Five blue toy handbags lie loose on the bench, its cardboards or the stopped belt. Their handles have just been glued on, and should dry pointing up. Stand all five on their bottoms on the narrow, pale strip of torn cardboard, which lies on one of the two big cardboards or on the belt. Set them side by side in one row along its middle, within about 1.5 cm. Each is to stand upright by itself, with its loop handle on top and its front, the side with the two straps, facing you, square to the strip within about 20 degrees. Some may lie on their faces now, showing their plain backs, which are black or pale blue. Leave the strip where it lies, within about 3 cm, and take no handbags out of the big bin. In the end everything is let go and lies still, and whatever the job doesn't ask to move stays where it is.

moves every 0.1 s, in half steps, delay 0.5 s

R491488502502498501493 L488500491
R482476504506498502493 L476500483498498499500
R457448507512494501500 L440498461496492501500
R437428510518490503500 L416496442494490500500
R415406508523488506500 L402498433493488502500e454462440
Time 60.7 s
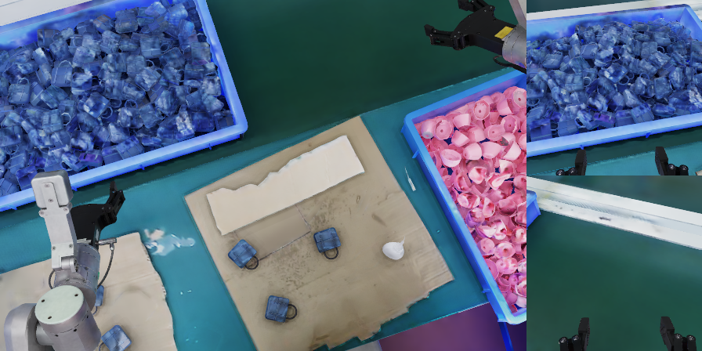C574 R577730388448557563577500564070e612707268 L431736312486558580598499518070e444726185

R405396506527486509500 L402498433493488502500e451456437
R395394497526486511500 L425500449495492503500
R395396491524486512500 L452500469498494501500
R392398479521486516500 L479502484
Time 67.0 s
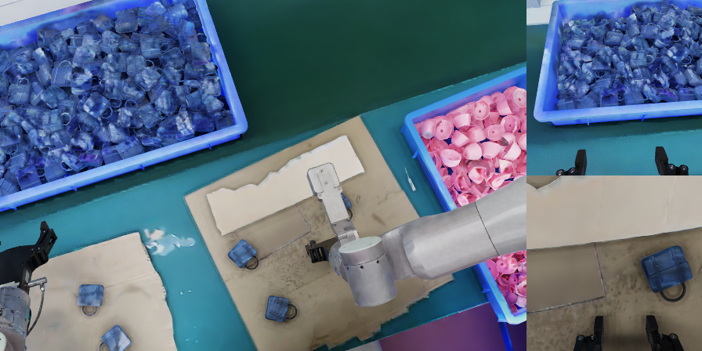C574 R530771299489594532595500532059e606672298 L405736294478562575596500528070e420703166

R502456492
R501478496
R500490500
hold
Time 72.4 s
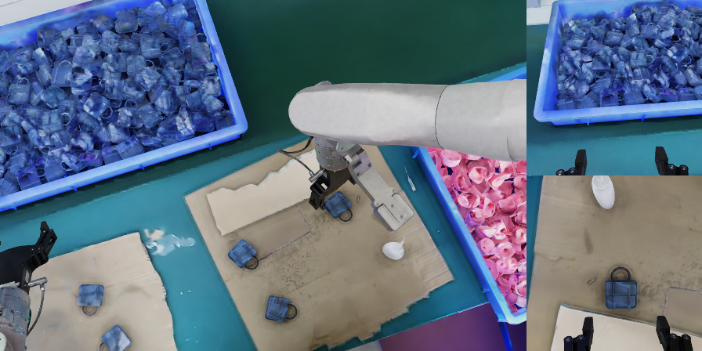C574 R534757316512598484423499436063e585647305 L405736294478562575596500528070e420703166

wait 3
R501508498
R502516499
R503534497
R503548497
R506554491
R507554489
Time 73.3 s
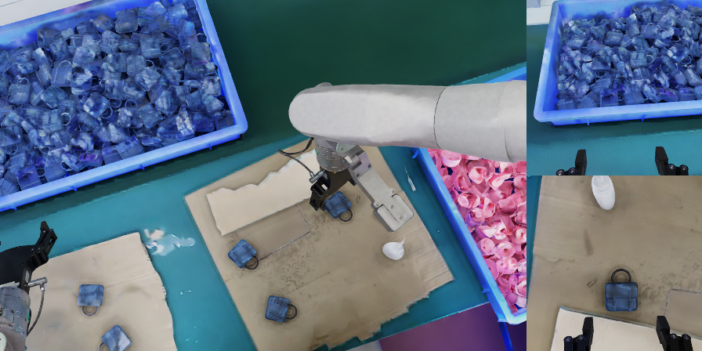C574 R534757317513598484423500436063e585648306 L405736294478562575596500528070e420703166

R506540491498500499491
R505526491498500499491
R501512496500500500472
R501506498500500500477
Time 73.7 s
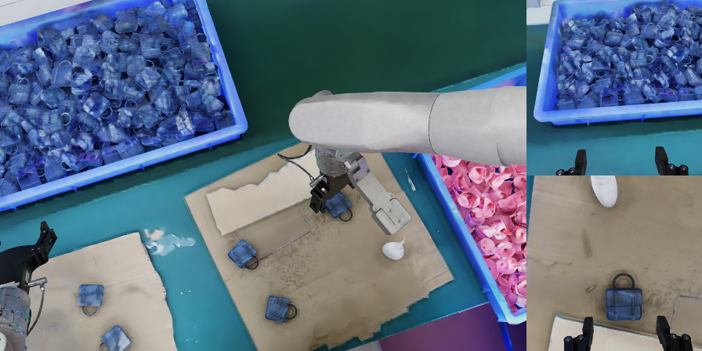C574 R535765317513598485423500436063e585653306 L405736294478562575596500528070e420703166

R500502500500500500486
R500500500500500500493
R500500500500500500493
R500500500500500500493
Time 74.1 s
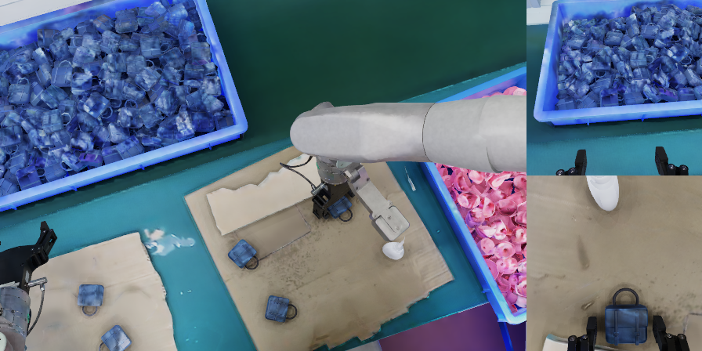C574 R536771315513598484423499436048e584657306 L405736294478562575596500528070e420703166

R500488500
R500474500
R492464492500520500490
R486464484500538500490
R480478474502554499490
R478490467502566499490
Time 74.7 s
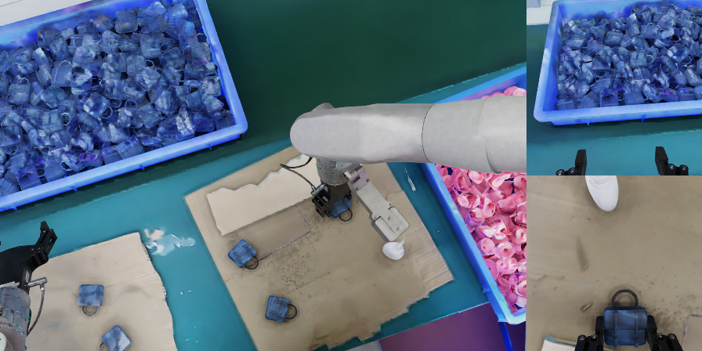C574 R536771315513598484423499436040e584656306 L405736294478562575596500528070e420703166

R478496459500568500490e532514496
R476496458500568500490e537522493
R476502456498562501490
R482504460498554499490
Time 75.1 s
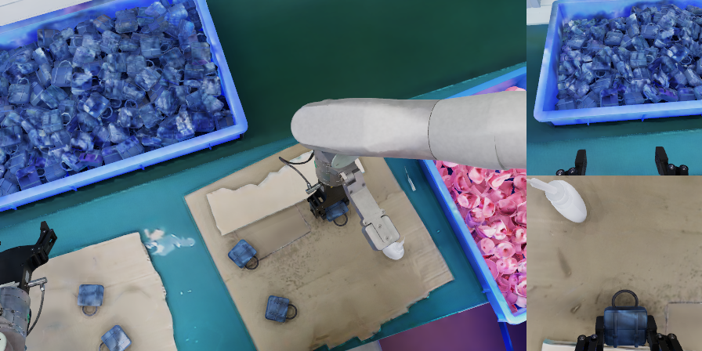C574 R532765311508598481409499459040e586653306 L405736294478562575596500528070e420703166

R490516477498530499490
R497526489498506501490
R501520496
R503508497
